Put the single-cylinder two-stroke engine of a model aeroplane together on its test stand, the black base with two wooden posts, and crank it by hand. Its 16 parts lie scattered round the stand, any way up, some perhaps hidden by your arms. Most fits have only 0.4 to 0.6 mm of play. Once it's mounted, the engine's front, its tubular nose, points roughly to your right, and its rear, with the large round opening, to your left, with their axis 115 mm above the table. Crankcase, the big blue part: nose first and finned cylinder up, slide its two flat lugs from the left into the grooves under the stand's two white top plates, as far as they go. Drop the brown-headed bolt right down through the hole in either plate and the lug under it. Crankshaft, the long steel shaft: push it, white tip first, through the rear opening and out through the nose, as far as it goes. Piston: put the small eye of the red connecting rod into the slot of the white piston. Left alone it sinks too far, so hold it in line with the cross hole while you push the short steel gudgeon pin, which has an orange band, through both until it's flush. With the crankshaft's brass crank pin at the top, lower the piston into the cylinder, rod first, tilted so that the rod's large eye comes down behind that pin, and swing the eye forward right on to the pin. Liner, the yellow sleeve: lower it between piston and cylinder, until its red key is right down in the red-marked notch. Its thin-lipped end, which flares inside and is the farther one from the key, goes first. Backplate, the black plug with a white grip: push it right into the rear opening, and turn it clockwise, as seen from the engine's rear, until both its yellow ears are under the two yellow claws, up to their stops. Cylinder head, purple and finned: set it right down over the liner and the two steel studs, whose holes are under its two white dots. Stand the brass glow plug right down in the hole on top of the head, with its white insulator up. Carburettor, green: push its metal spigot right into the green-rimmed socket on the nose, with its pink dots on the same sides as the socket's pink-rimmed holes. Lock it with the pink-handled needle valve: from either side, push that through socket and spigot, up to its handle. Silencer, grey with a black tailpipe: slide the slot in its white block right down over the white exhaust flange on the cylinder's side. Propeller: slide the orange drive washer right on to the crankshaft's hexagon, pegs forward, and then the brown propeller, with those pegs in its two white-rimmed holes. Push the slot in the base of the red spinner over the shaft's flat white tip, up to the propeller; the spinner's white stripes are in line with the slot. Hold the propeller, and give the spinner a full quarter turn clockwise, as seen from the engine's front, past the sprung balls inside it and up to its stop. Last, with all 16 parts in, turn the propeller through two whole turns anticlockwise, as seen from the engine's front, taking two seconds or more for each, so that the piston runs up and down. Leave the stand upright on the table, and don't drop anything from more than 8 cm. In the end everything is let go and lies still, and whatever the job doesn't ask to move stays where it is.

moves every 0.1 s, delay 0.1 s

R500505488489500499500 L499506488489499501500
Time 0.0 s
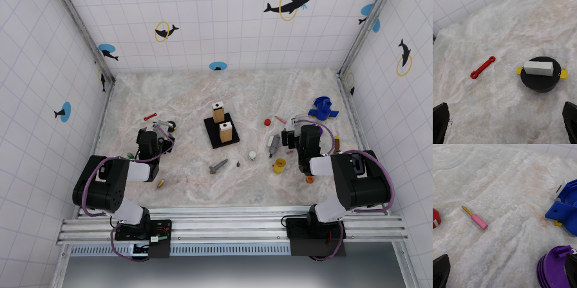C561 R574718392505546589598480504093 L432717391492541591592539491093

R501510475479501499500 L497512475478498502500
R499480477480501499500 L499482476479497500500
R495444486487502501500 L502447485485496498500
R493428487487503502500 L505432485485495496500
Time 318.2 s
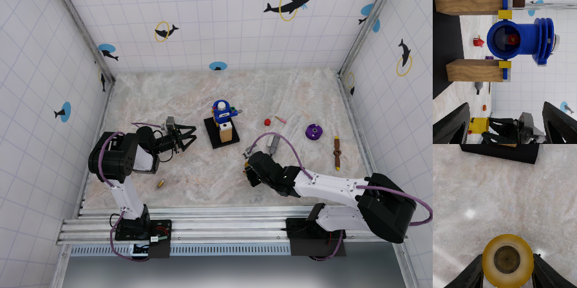C561 R523721351467575557586499551038 L473704381591505542505400502060

R496497500
R498498500
hold
hold
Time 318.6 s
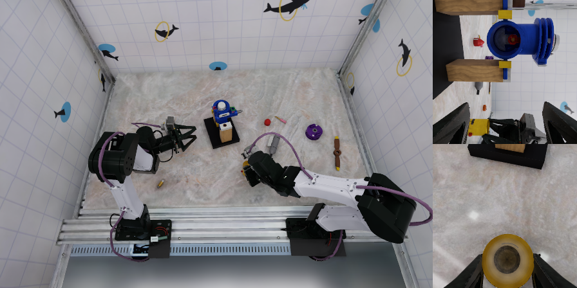C561 R522720351464574557585501553038 L473704381591505542505400502060

hold
R501501500
R500502500
R500502500
R499503501
R500504501
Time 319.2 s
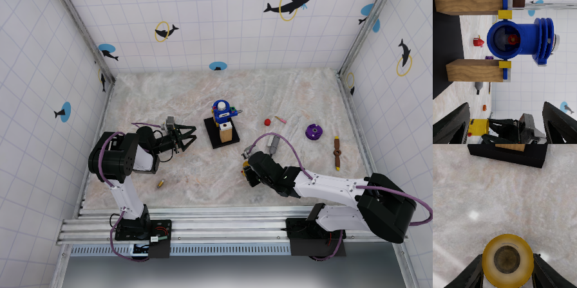C561 R522721350464574557585501553038 L473704381591505542505400502060

R501506500
R501506500
R500504501
R500503501
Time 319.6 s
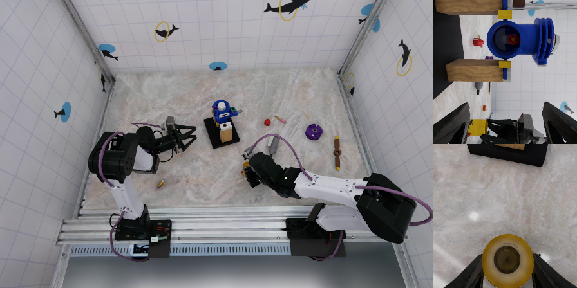C561 R522721350463573557585501553038 L473704381591505542505400502060

R500503501
R500503501
R500503501
R500502500
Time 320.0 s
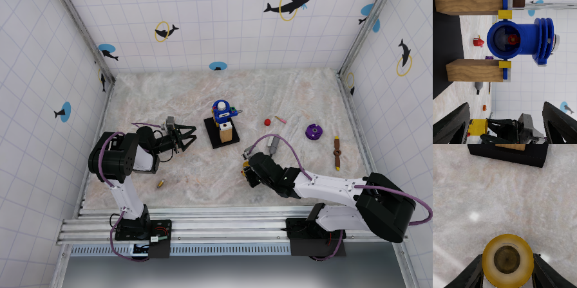C561 R521722351463573558585501553038 L473704381591505542505400502060

R501502500
R502502499
R502502499
R502502499
R502502499
R500500500500500500490
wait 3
R500500500500500500514
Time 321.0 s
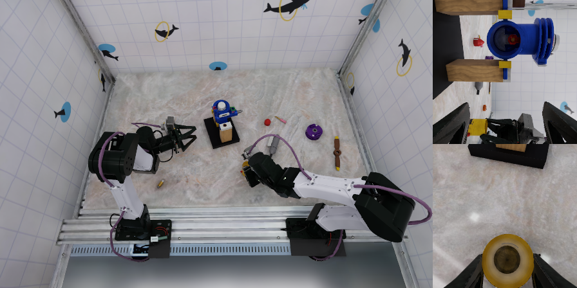C561 R521722351463573558585502553038 L473704381591505542505400502060

R500500500500500500513
R500500500500500500510
hold
hold
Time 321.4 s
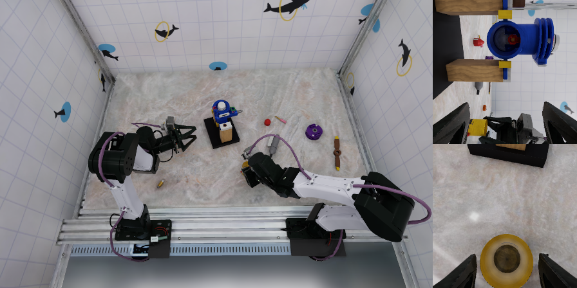C561 R521722351463573557585501553050 L473704381591505542505400502060

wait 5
R509494490499501498500 L504513495503503509500
R518490480497501495500 L509526489506506518500
R516475483500501500500 L515525478514512526500
R511465492504503504500 L520519471522517530500
R506466514508507506500 L521511462529523530500
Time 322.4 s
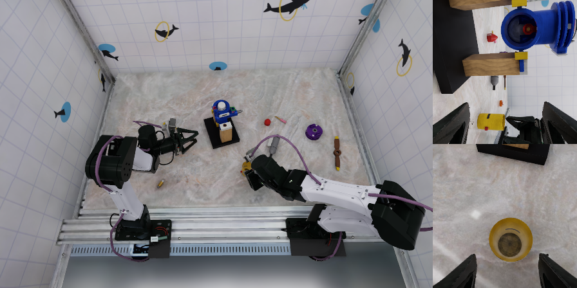C561 R523717346461573557583502555050 L475709378591516538520402493060

R502468531511510508500 L519509457531526530500
R508469554514516508500 L516510454532529528500
R513466572518520510500 L515509453532531527500
R521462582522522509500 L517508459532534525500
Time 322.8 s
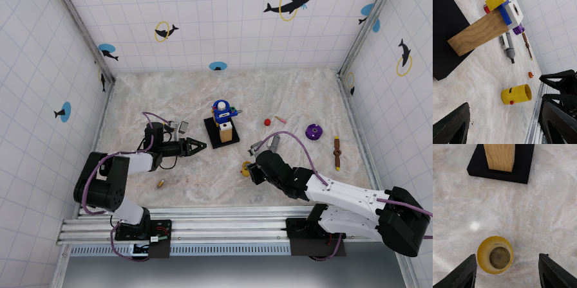C561 R526712353464567565588503547050 L482708366592531523538419455060

R525456584525521509500 L519507464532536523500
R534454582526521508500 L524507473531538521500
R540453579527521507500 L527508479530540520500
R545458569525520504500 L532513485527541518500
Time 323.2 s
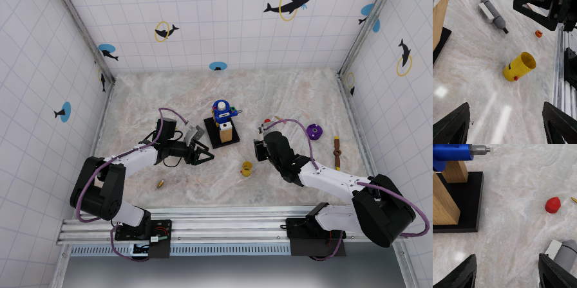C561 R536708376478555581597501526050 L490706358589545506530451419060

R547463561522519502500 L534520487524542517500
R540469547518516501500 L535524484522543515496
R533473537515513500500 L534524482521544513500
R519476524512508500500 L533522482519542510500
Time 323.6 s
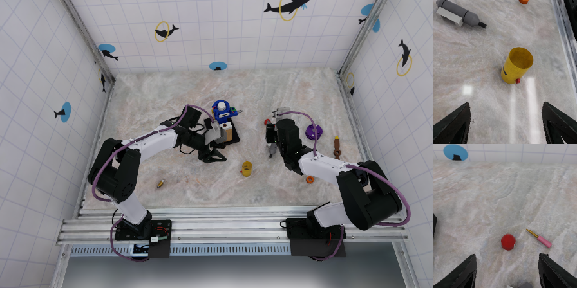C561 R550704392493543590600500508050 L504708357580559487498481402057

R511478517509505501500 L532520482517540509500
R506480513508503501500 L525518483512532507500
R505481511507503501500 L518516484507525505500
R506483511507503501500 L506513485501516505500
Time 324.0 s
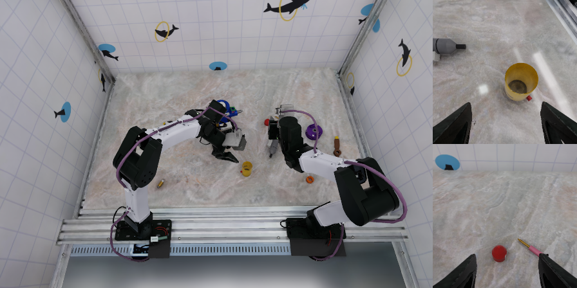C561 R552703394496540592600499505050 L517711356569567474463503407056

R506484510506503501500 L499512487498509505500
R505487509505502500500 L497510488495505505500
R503492505503502500500 L497509488494504504500
R501497502 L498508488494503504500
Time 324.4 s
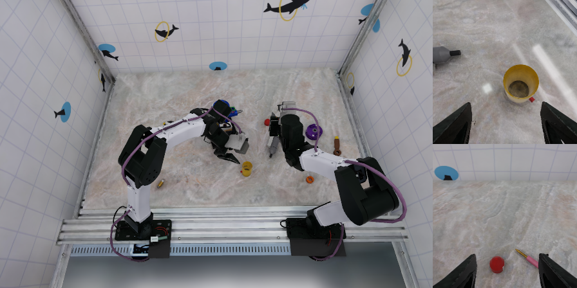C561 R553699396497535594600500503050 L518713355566569472455507411056

L499508489494503504500
L499507490494502503500
L499505492495501502500
L499502495497500501500
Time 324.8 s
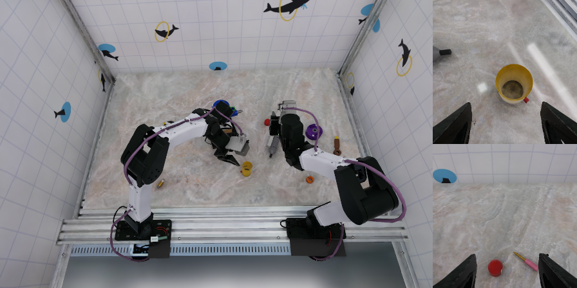C561 R554698397498534594600500502050 L517714353564570469453503412056

L500499497
L501499498
L501499499
hold
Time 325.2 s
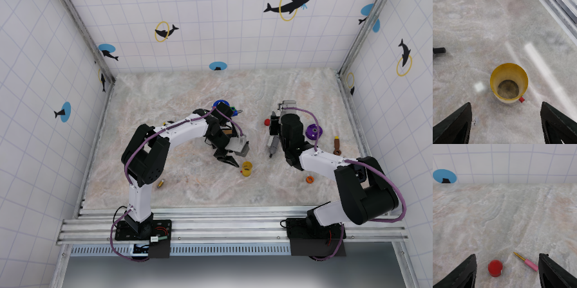C561 R554698397498534594600500502050 L517715352563571467453501412056

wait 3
L506504497499499499500
L511509495500497499500
L514512494500496499500
L513514494500496499500
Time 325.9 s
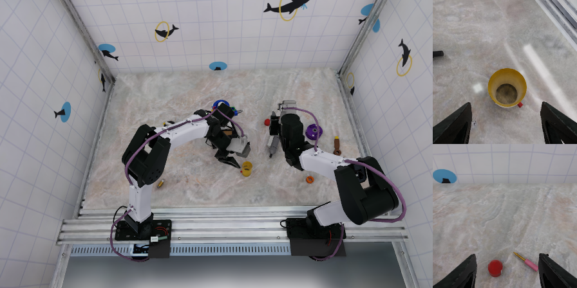C561 R554698397498534594600500502050 L519715351563570467453500412056

L511512499501496499500
L509510503502496498500
L507511503502496499500
L505513501502497500500
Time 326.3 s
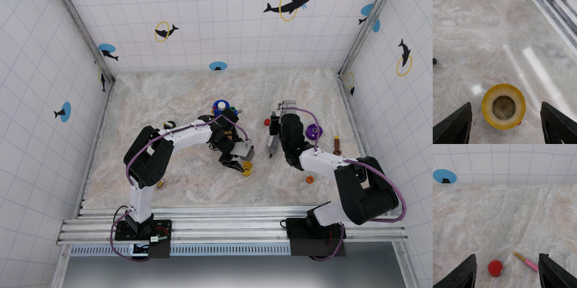C561 R554698397498534594600500502050 L522717348564569467455499411056

L505513500
L504514500
L502513502
L501512503
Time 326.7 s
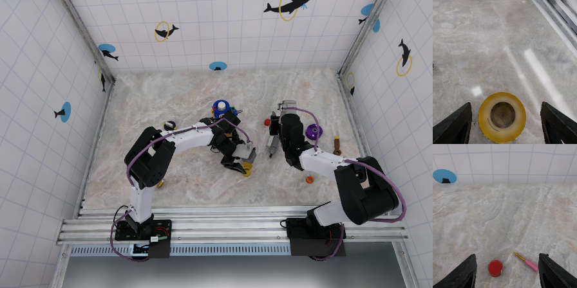C561 R554698397498534594600500502050 L524719347565569467455499410056

L500510505
L499509504
L499509504
L499509504
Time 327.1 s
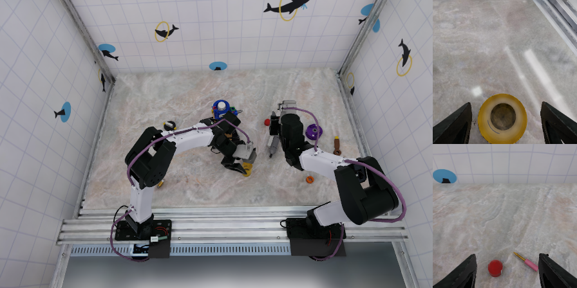C561 R554698397498534594600500502050 L524719347565568467456499410056

L499508504
L499506504
L499503503
L500501502
